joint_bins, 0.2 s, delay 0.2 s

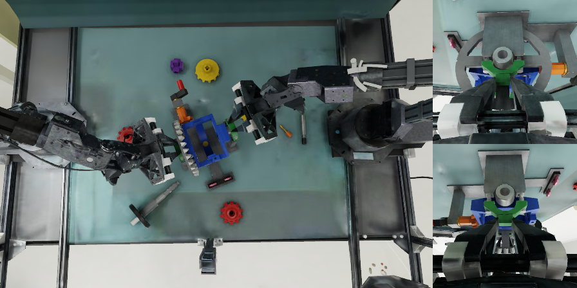R joints -8 -7 34 29 36 133, -6 -71 149, -21 52 -83, -94 -35 1, 19. L joints -20 -6 36 38 37 113, -63 83 138, 17 -54 -82, 94 33 -2, 19. Camera -161 -10 797, 16 -2 -99, -2 -100 2

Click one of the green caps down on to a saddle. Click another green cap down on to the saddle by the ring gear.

128 128 129 128 127 128 30 128 128 128 128 128 128 32
